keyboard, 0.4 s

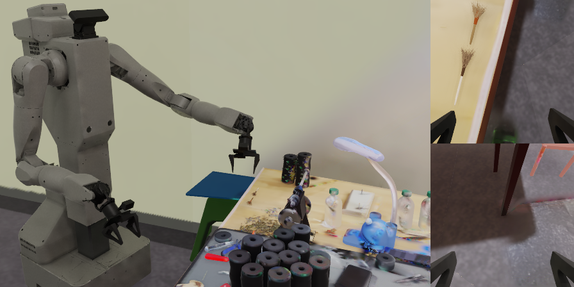R -313 883 1415, 61 60 -52, -56 -14 -82, 89. L 125 792 1820, -8 83 -56, -99 0 14, 90. Base. Camera 871, 0 34 94, 100 0 0

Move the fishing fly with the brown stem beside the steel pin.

L> x1 B 20 0 -2.2
